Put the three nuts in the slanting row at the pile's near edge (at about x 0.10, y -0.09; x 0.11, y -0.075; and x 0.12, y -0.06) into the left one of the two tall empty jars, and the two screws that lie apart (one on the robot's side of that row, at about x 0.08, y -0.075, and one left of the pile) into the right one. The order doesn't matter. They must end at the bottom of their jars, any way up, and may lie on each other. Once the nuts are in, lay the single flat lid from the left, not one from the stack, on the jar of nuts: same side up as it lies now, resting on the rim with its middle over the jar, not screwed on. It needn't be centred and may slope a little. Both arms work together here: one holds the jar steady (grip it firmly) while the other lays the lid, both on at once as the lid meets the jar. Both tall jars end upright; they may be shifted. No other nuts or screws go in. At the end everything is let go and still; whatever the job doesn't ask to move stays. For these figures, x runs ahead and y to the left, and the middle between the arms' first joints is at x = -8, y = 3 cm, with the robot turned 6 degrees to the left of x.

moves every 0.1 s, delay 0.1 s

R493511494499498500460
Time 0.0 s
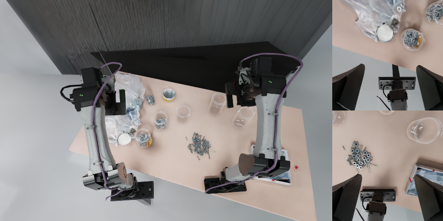C559 R575663355498588548600499506087 L440660345499587549600499504087

R486522487497496499460
R474539475496492499460
R465544468498489498466
R462549465499489498473
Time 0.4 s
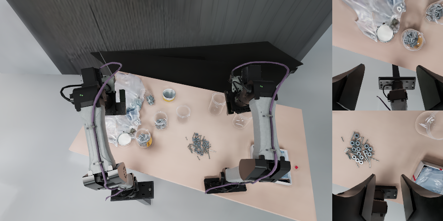C559 R568677347494592538599500516025 L440660345499587549600499504087

R463551468500489498489
R464554472499490499500
R464557474499491499500
R464557475499492499500
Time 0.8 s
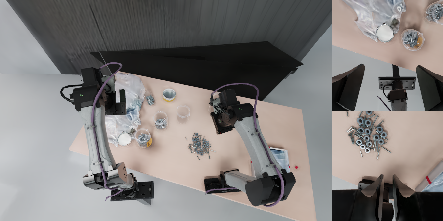C559 R555698334491595529595499532014 L440660345499587549600499504087

R463558475500493500500
R464557477500494500500
R465556479500495501500
R472549487501497502500
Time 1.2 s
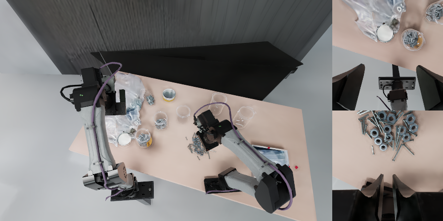C559 R544720321490597520589499546014 L440660345499587549600499504087

R478545494502500502500
R486532502503502502500
R490522505504502502500
R493509508504503502500
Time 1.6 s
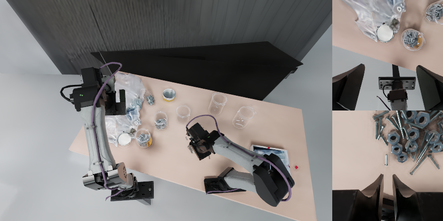C559 R540732318489598519588501548014 L440660345499587549600499504087

R496503505503502501500
R499501502
hold
R502501498
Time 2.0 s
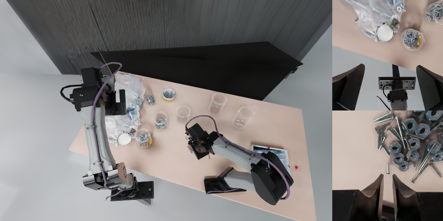C559 R538733320487597522588501547014 L440660345499587549600499504087

R503501498
R503501497
R502500497
R502500498
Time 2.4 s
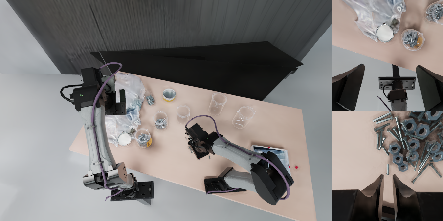C559 R538733320488597523588500547014 L440660345499587549600499504087

R502500498
R502500499
hold
R500505500
R499510501
R499514501
R497514502
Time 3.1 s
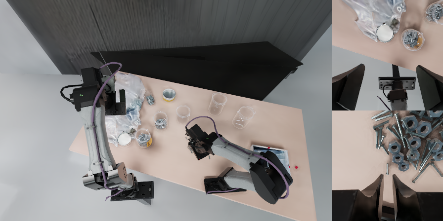C559 R539736319490597520588500547014 L440660345499587549600499504087

R495512505
R495510506502500502500
R495506506502500502500
R495503506502500502500
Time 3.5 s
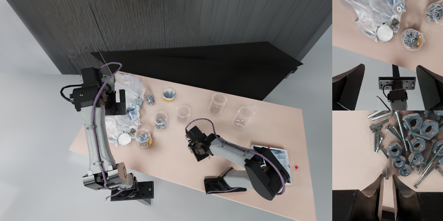C559 R540739319490598520589499546014 L440660345499587549600499504087

R495502505502500502500
R495502506502500502500
R495502505502500502500
R495502505502500502500
R495502505
R495502506502500502500
R495502505502500502500
R495502505502500502500
R495502505502500502500
R495502505502500502500
R495502505502500502500
R495502505502500502486
R495502505502500502486
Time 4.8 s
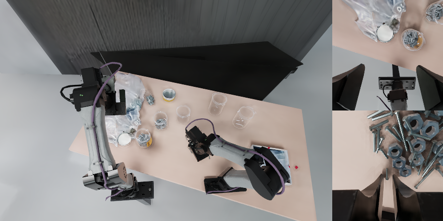C559 R540739319491597521589498546005 L440660345499587549600499504087

R495502504
R494502504501500503500
R494502503
R494502504
R495490504
R495478504
R504463510501500502499
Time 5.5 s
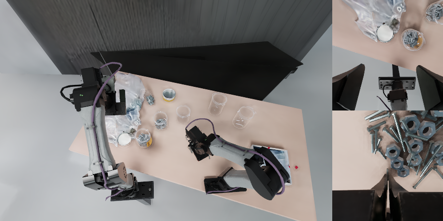C559 R540739319491597521589498546002 L440660345499587549600499504087

R512450517501501501499
R530442524500502499499
R545442525497501497499
R555445524495500496499
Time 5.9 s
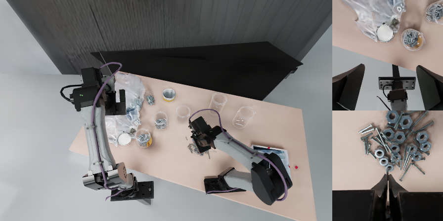C559 R546724330492596527593497538002 L440660345499587549600499504087

R556448523494497495499
R557455523493496495499
R557460525492495496499
R558465527492495497499
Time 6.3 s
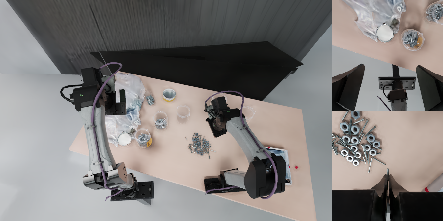C559 R565709343500597526595492531002 L440660345499587549600499504087

R558468530493495497499
R559475531494496498499
R560479532495497498499
R560485533495497498499
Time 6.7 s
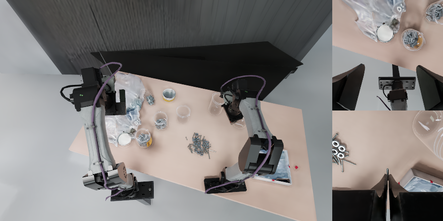C559 R586702357505597522596489527002 L440660345499587549600499504087

R559488534496497499499
R551492529496497499499
R544494522496498499499
R528495511496497500499
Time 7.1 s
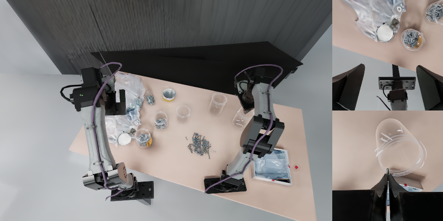C559 R604701371509597521596486525002 L440660345499587549600499504087

R519495504496497500499
R510495496496497501499
R506494494497498501499
R505495493497498501499
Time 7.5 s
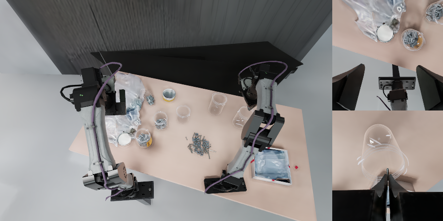C559 R607701374509598520596486526002 L440660345499587549600499504087

R504495493498498501499
R505495494
R505495494
R503495495
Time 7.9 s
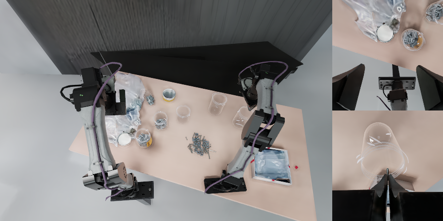C559 R608700373509598519595486527002 L440660345499587549600499504087

R501497497
R498500498
R498501499
hold
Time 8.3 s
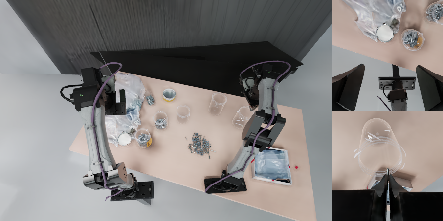C559 R609699372509598518595487528002 L440660345499587549600499504087

hold
hold
hold
hold
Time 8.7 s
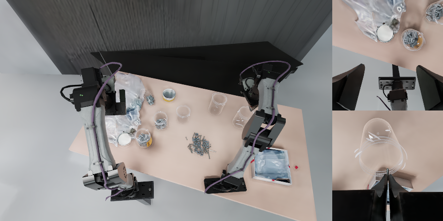C559 R609699372508598518595487528002 L440660345499587549600499504087

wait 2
R501510501
R502520500
R502531500
R502536501
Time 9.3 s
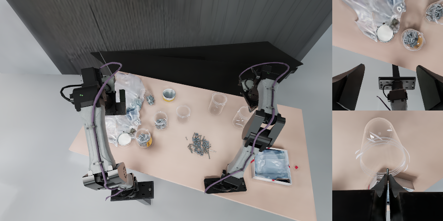C559 R608704370506599515595490528002 L440660345499587549600499504087

R503533505503500498499
R504532508504500498499
R504524509505500498499
R504519508505500498499
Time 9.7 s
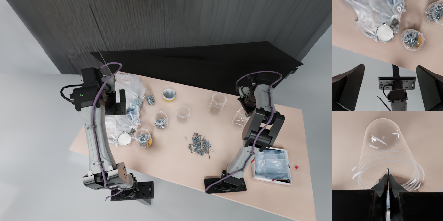C559 R608715370506599514595490528002 L440660345499587549600499504087

R503512507504500498499
R503508505503500498499
R502504504502500499514
R501504502501500499513
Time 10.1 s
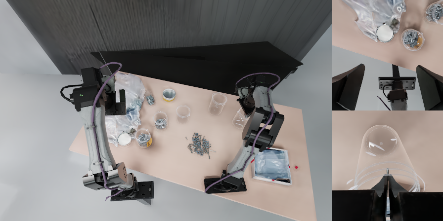C559 R608717371507598517595489528003 L440660345499587549600499504087

R501504501501500499510
R501504501
R501504500
R501502500
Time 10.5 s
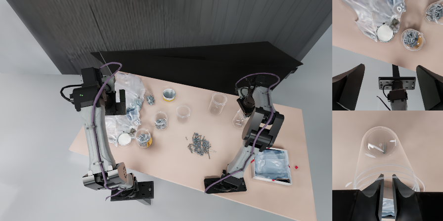C559 R608718371507598517595488528014 L440660345499587549600499504087

R501486500
R501471500
R497450500
R494434498
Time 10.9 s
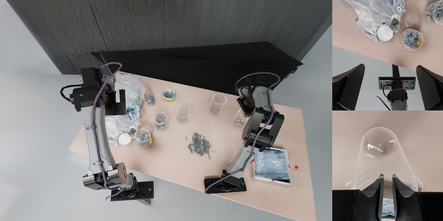C559 R609713373508598519595487528014 L440660345499587549600499504087

R466445486500500502500
R439461474499499504500
R416476465499499506500
R407479465502500506500
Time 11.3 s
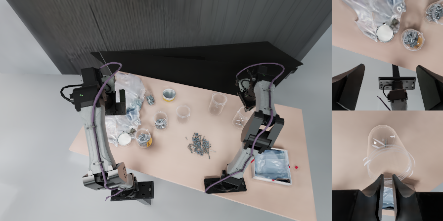C559 R597701371506598521594488531014 L440660345499587549600499504087

R410480468505503506500
R414483470506505506500
R416489473506506507500
R417494474507506507500
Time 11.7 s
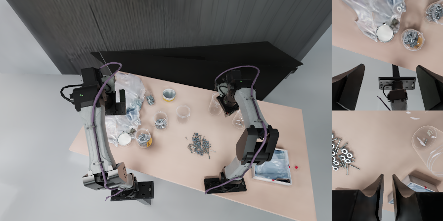C559 R571698362500597523593491535014 L440660345499587549600499504087

R420505477508507507500
R423512480510507507500
R431526485511508506500
R436535490512508506500
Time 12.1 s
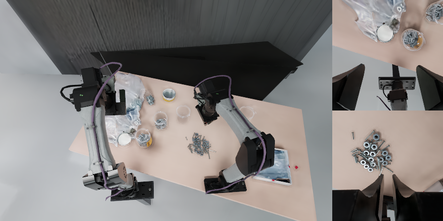C559 R541705350493597524593497538014 L440660345499587549600499504087

R448545497513509507500
R456550504514509508500
R468547511514508507500
R474542516513507506500
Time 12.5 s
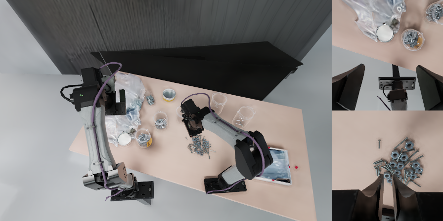C559 R529725344491596527594499535014 L440660345499587549600499504087

R480528518512505505500
R486517517510505504500
R490505515509504503500
R492499512507503502500
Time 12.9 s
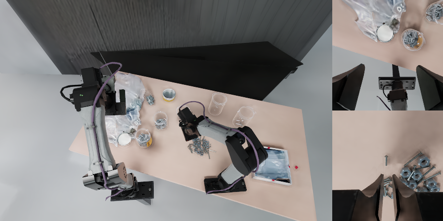C559 R526733346488594533595501533014 L440660345499587549600499504087

R495498508505502501500
R496498505504502500500
R498499503503502499500
R498499503503502499500
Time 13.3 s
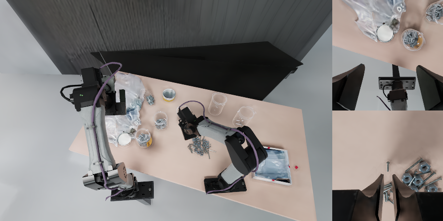C559 R525733348487593535595501532014 L440660345499587549600499504087

R499499502
hold
hold
hold
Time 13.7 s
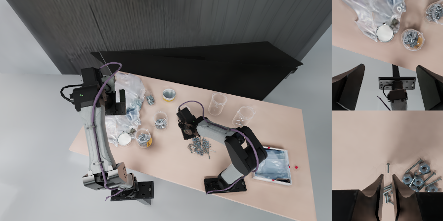C559 R524733348488592537595500531014 L440660345499587549600499504087

hold
hold
R499505501
R498510503
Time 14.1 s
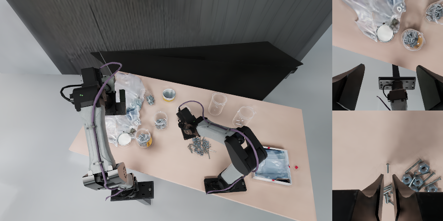C559 R524733348488592538595500530014 L440660345499587549600499504087

R498513503
R499513503
R499510502
R498509503
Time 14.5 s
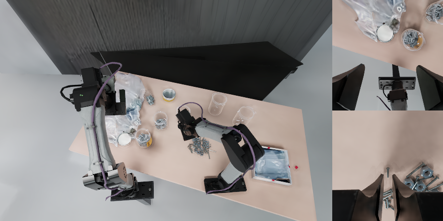C559 R524737348489592537595499530014 L440660345499587549600499504087

R498506503
R499503502
hold
hold
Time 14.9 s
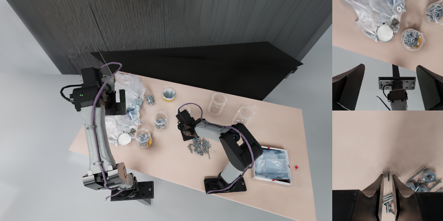C559 R524739349488592538595500530014 L440660345499587549600499504087

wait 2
R500502500
R500502500
R500502500
R500502500
R500502500500500500486
R500502500500500500486
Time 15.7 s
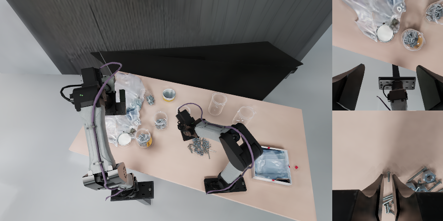C559 R524739349489592538595499530005 L440660345499587549600499504087

R500502499
R500502498
R500502498
R500502498
R500490498
R501479498
R511464501498502500500
R521450505498504500500
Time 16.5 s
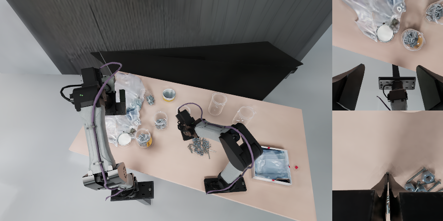C559 R525738348490592537595498530002 L440660345499587549600499504087

R537436512498508501499
R551431516498510501500
R562435512495511500500
R566440506493510499500
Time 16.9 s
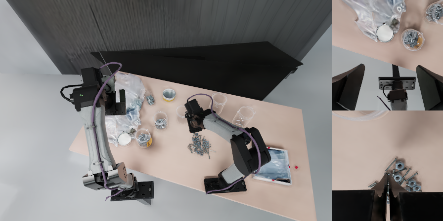C559 R538722357494592538599500516002 L440660345499587549600499504087

R568446503492509499500
R569449502492508499500
R570455503492508499500
R570462503491507500500
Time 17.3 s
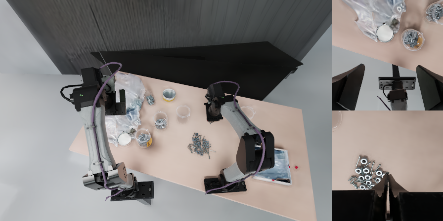C559 R562708363502594534600499499002 L440660345499587549600499504087

R571472503489507500500
R571477503489507501500
R569481503490507501500
R567484504492507501500
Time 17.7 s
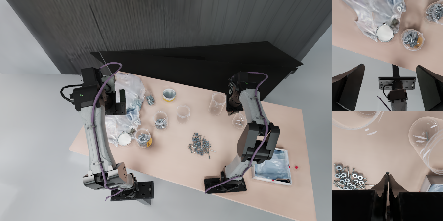C559 R587703370507596526599497484002 L440660345499587549600499504087

R556487501493505501500
R547488500494504501500
R530488496495502502500
R518487495496500502500
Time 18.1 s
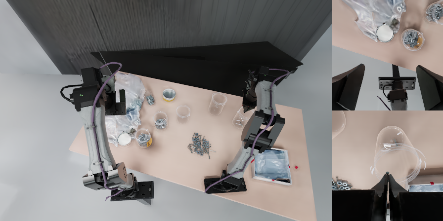C559 R606704374510597521597495476002 L440660345499587549600499504087

R507487491497499502500
R501487491498498502500
R499488491
R500488492
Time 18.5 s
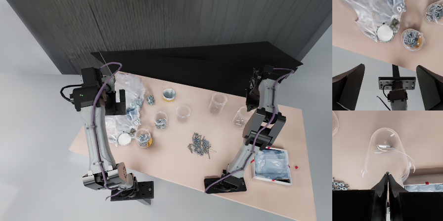C559 R607704374509598519597495476002 L440660345499587549600499504087

R500487492
R500488492
R500489493
R499492495
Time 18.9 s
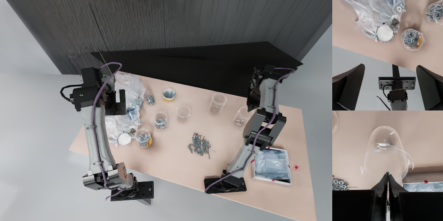C559 R608702373508598518597496477002 L440660345499587549600499504087

R498494497
R498496499
R499497500
R500497501
